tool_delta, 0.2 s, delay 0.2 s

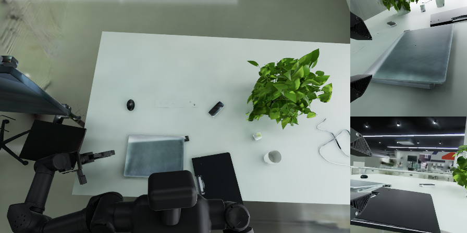R 274 1241 -105, -20 6 98, 9 100 -4, 61. L -354 1209 237, 78 54 31, -58 82 2, 60. Camera 1343, 0 93 36, 100 -1 0

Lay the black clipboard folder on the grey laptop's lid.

R501507499506504508499 L500500500500500500501
